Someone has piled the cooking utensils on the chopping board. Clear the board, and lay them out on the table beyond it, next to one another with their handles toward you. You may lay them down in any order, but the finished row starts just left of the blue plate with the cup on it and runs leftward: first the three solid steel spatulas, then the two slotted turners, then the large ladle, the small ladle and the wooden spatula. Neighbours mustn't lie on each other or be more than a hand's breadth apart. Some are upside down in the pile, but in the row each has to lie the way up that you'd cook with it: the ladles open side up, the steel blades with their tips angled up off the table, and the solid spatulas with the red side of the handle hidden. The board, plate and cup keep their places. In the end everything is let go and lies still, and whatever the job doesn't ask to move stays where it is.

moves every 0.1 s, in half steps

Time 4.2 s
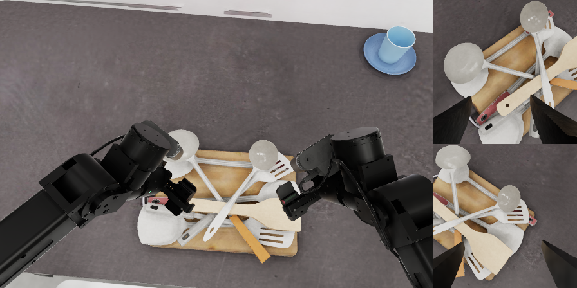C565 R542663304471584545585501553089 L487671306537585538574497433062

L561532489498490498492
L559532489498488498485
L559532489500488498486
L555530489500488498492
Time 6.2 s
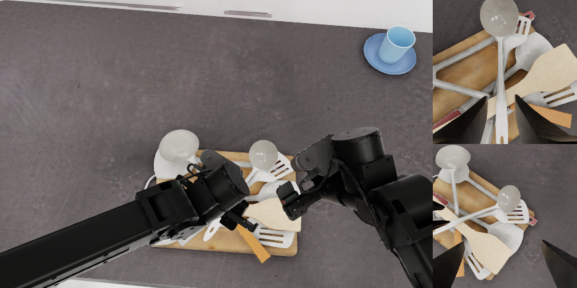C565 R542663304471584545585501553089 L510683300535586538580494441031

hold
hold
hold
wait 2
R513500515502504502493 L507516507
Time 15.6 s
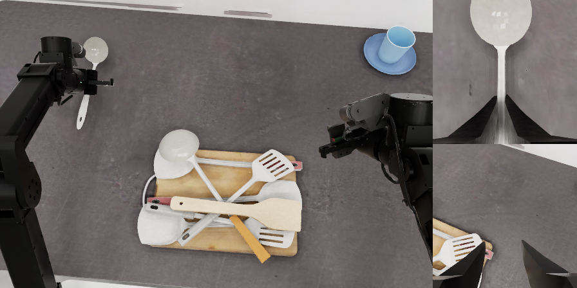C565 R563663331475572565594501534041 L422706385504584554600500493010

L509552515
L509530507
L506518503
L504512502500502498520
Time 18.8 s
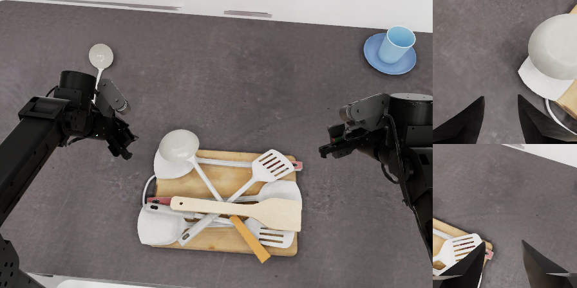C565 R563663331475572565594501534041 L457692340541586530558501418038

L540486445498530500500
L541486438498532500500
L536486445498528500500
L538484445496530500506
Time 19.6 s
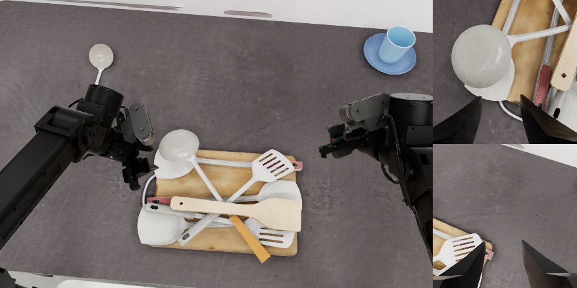C565 R563663331475572565594501534041 L471688321547587511524499403043

L536486445496528500500
L536480447498528498500
L534480447498528500500
L534480447498528498500
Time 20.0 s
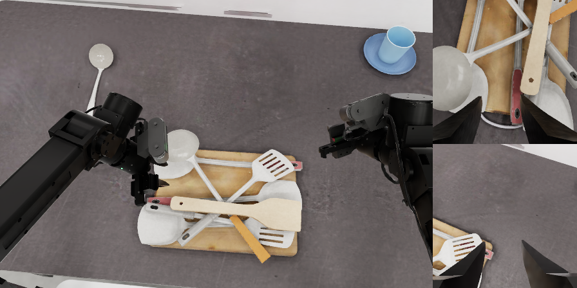C565 R563663331475572565594501534041 L478686312547588501506498400043

L519486464498516498500
L514486473500512498506
L516486473500514500506
L518486470498514500500
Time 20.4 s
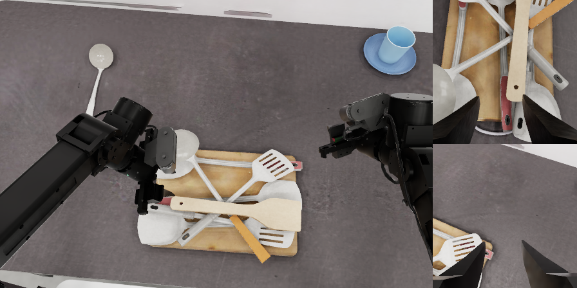C565 R563663331475572565594501534041 L482685307547588497497498400049

L514488475498512498500
L510490479498510498500
L510490479498508498500
L510490479498508498500
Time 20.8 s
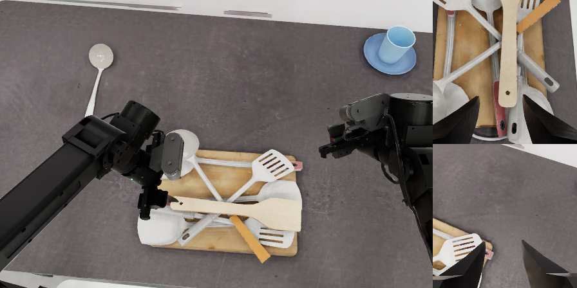C565 R563663331475572565594501534041 L484685304547588494491498400049

L508490481498508498500
L508488481498508498500
L505490486
L503492490
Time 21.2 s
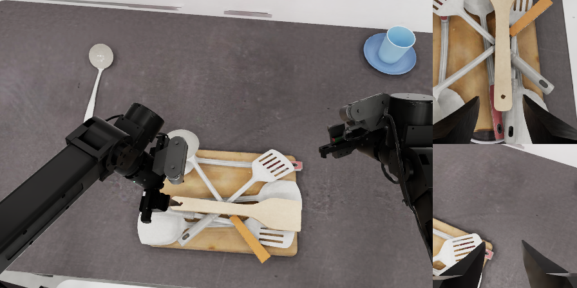C565 R563663331475572565594501534041 L485684302547588492488498401049

L501492494
L501492494
L500492494
L499494492
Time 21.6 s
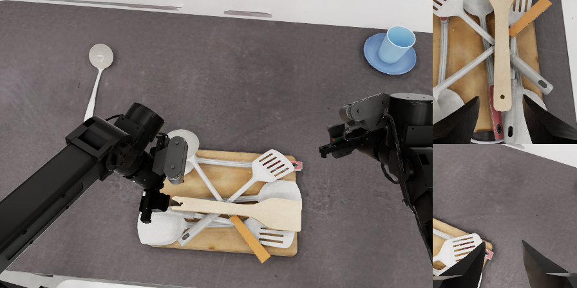C565 R563663331475572565594501534041 L485684302547588491487497401049

L500494494
L500496498
hold
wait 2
L508514499
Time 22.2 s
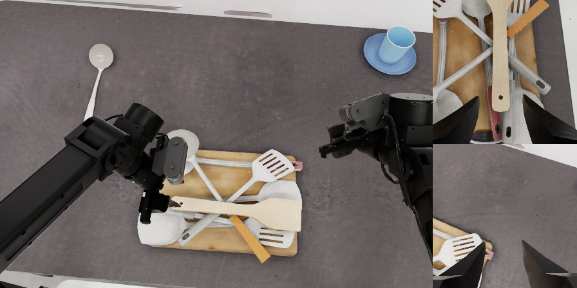C565 R563663331475572565594501534041 L485683302547588491487497401049

L516532499
L526554500
L532568501
L532564501
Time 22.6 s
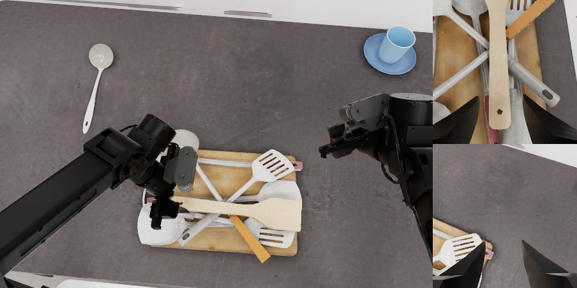C565 R563663331475572565594501534041 L490693301547587490485496401049

L528556502
L522544502
L518540503
L508524503
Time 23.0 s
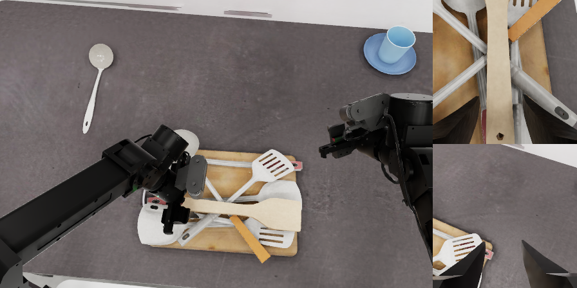C565 R563663331475572565594501534041 L494700300548587490486497401049

L502514504
L498508504500496504460
L498508502500496504460
L498508502500498502465
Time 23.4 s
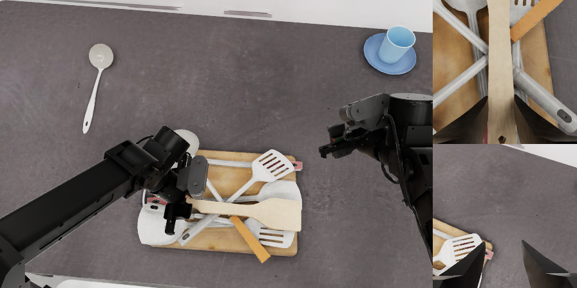C565 R563663331475572565594501534041 L494700300548587491486497401029

L498506502500498502472
L498506502500498502472
L498506502500498502472
L498488502
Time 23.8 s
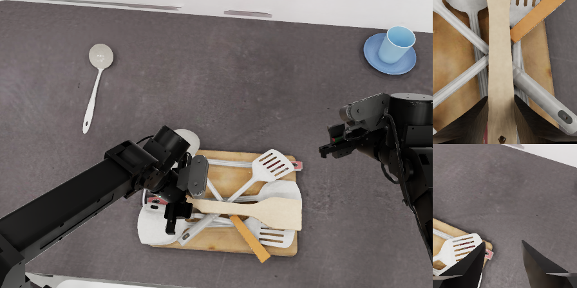C565 R563663331475572565594501534041 L495700301548587491487497401029

L496470500
L496446500
L502428498
L504410496
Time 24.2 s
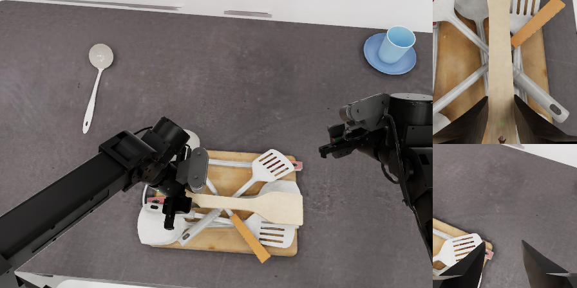C565 R563663331475572565594501534041 L494691302546588492488498401029

L501402494
L499432492
L499470490
L499494490
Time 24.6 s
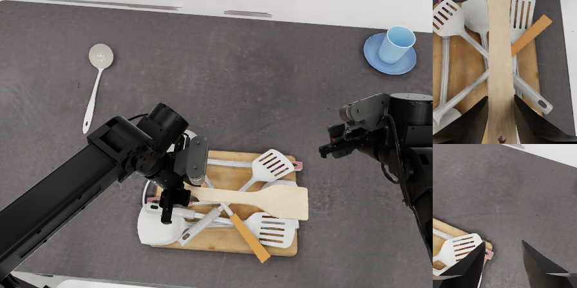C565 R563663331475572565594501534041 L494682301546588492488497401029

L502492496
L502492496
L502492496
L504492498
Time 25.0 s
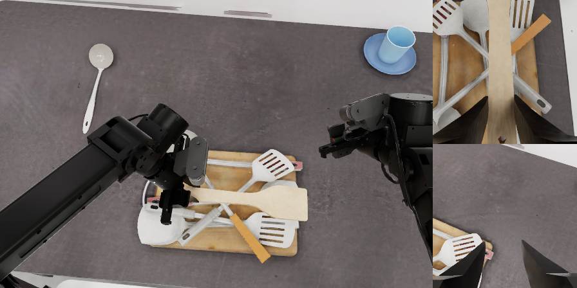C565 R563663331475572565594501534041 L494682301546589492488497401029

L504492498
L504494498
hold
hold
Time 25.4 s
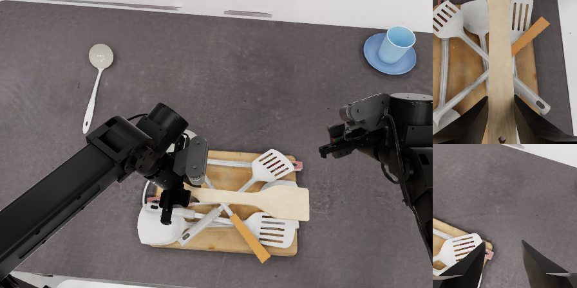C565 R563663331475572565594501534041 L494681301547588491487497401029

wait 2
L483500513500492500490
L464502525500484500490
L445506539500474502490
L439508543500470502490
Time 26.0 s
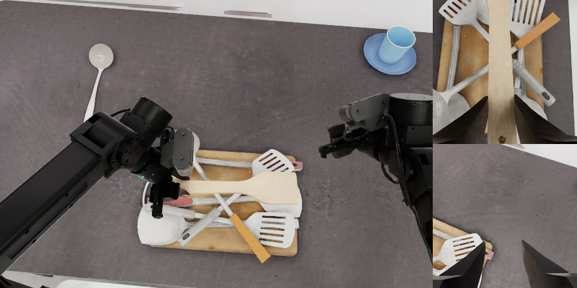C565 R563663331475572565594501534041 L488681305548588496498497400029

L447508540500474502490
L443508541500472502490
L439510543500470504490
L439508543500470504490
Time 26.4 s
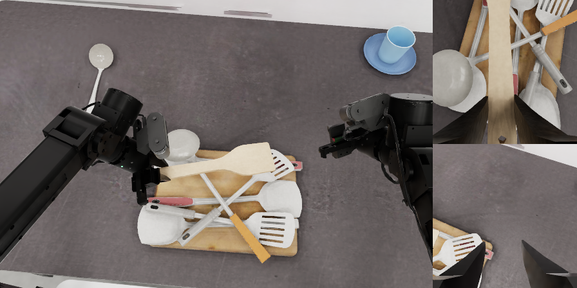C565 R563663331475572565594501534041 L477681313547588505517496401029

L440510545502470504490
L436510545502470502490
L437510543500470502490
L437510543500470502490
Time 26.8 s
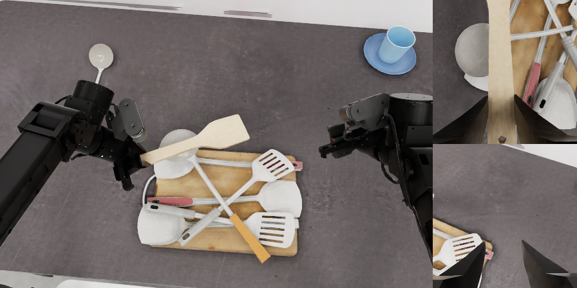C565 R563663331475572565594501534041 L466682321546588514535497406029

L436512545500470504490
L438514545500470504490
L438516545500470504490
L436514547500468504490
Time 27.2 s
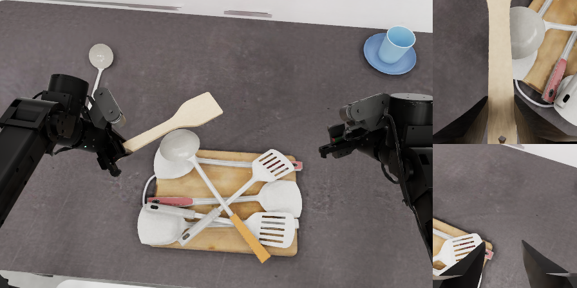C565 R563663331475572565594501534041 L455684328542588521552496414029

L436514545500470504490
L436514547500470502490
L434514548500468502490
L436514547500470504490
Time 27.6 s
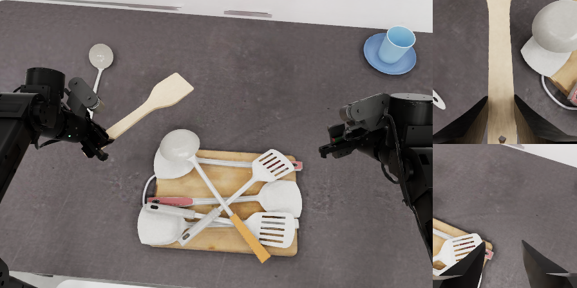C565 R563663331475572565594501534041 L445685335537589527565496424029

L436516547502470504490
L434518548502468504490
L436518545500468504490
R483506491496498498500 L436518547500468504490
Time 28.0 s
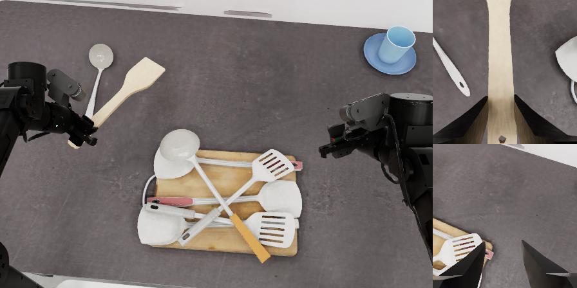C565 R563663331475572565594501534041 L434688343531589534578497438029

R469512485494496499500 L434522548500468504490
R464516481492496497500 L432522546500470504490
R456520476492496495500 L434522546500470504490
R443522469490494495500 L434520546502470504490
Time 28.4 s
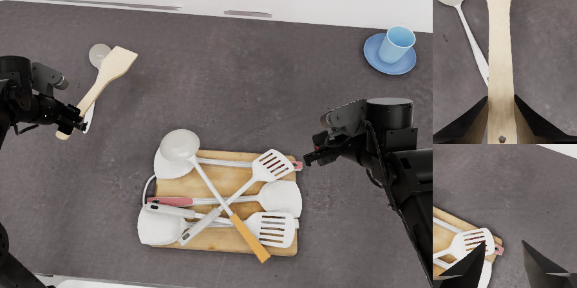C565 R554666327474575561592500539041 L421692352523589539589497455029

R435526465488492495500 L432522546502468504490
R464518477492496497500 L454516530500478504490
R464518479492498497495 L456516530500478504490
R454522474490496495495 L449518536500476504490
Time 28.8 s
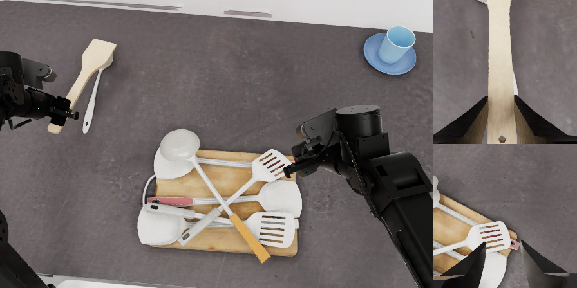C565 R545670323473579555590500544038 L413694358517589542595497468029

R435528467487492493500 L435522541500470504490
R458524475490496495500 L446518531500478504490
R460522477490498495500 L456524530500480504490
R450524474489496493500 L457534534500480504490
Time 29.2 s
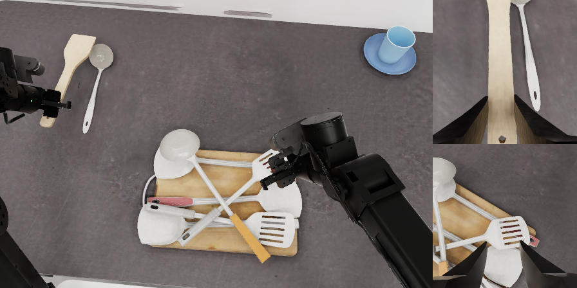C565 R534674318473583548588500548037 L405698364511589544598498481029

R437530467487492493500 L449544538500476504490
R458522475492496495500 L456532530500480504490
R460520477492498495500 L474532522500488504490
R450522474489496493500 L488538519500496504490
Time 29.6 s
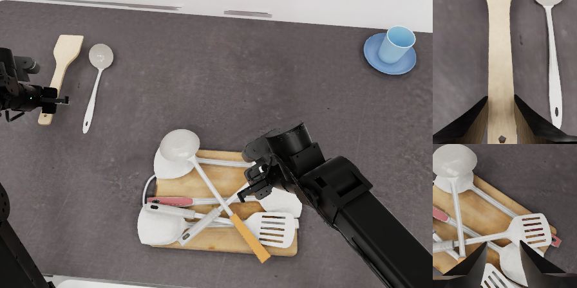C565 R524678313474587542585500553037 L400704368507589544599498490029

R437530467487492493500 L491550517
R458522475490496495500 L491540513
R460522477492498495495 L493532509
R450522474491496493495 L493528507
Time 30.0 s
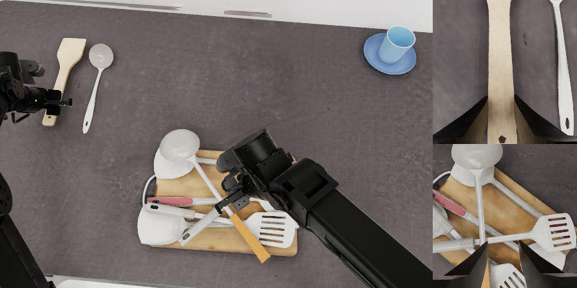C565 R514683308474590535582501557033 L400709370507589544599498489029

R439530467487492493500 L493532507
R458522475489496493500 L492528505
R485512489496500496500 L492520503
R500502496 L494512502
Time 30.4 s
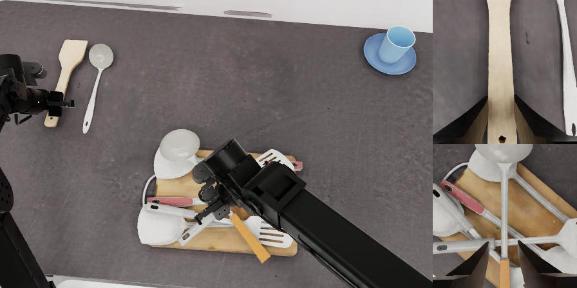C565 R506686304475592529580502560032 L400712371507589544599498489029

L494512500500496504519
L492512501500496504519
L494510500498498502517
L496506498
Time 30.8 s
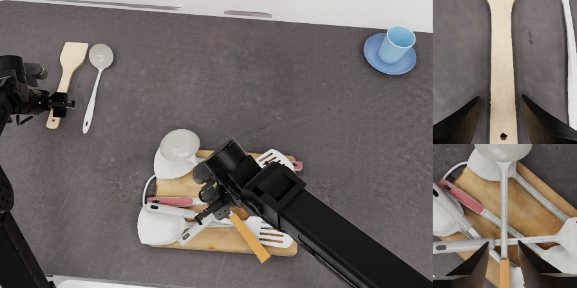C565 R506686304476593529580502560032 L400713371505589545600499490047

L498504498
hold
hold
L497482492
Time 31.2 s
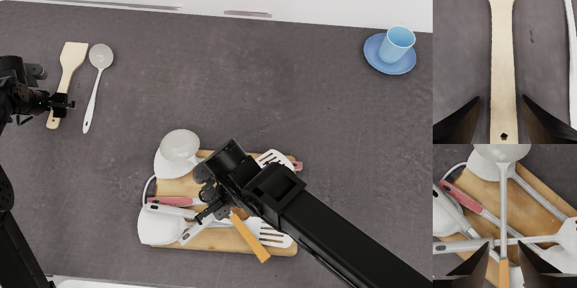C565 R506686304476592530580502560032 L399713371505590544600499491047

L497464486
L496442480
L498432480
L501444482
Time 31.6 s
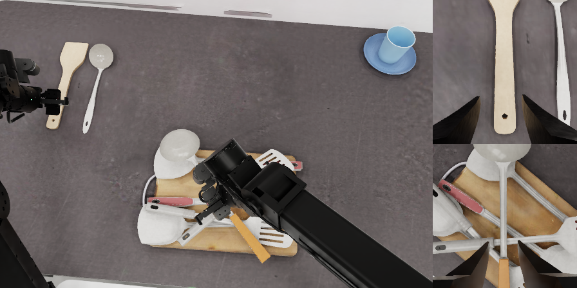C565 R507686303476593530580502560032 L399704368504590544600499492047

L501456482
L501466482
L501468484
L501470488
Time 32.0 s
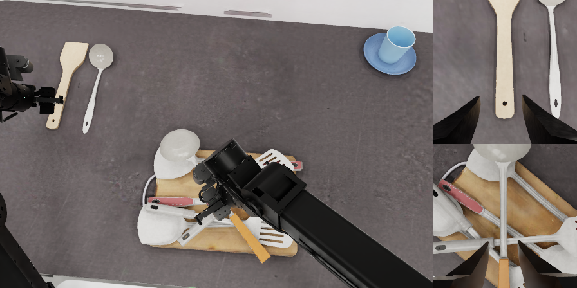C565 R507686303476593530580502560032 L398699365504590543600499492047

L501474490
L501478490
L501480492
L501480492
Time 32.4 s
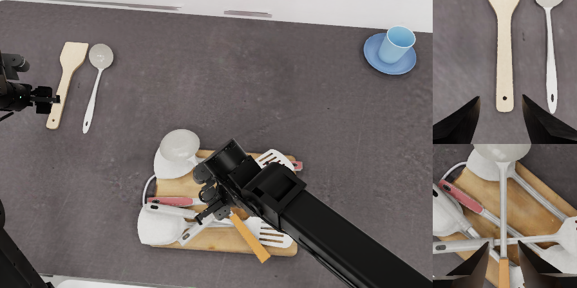C565 R507686303476593530580502560032 L398696363504590543600499492047

L501480492
L502482496
L504486498
L504492500
